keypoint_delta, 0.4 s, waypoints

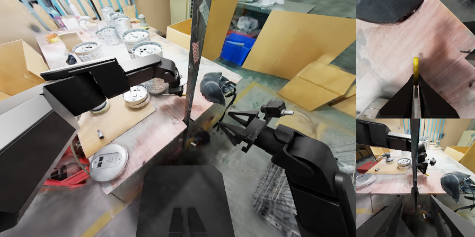R 150 275 159, -64 31 71, 74 0 67, 54. L 7 416 408, 31 94 12, -4 14 -99, 10. Base. Camera 461, -1 86 51, 100 1 0

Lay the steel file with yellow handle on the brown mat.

R500501500496497498502496504 L470490492500499502500501490 B500500497
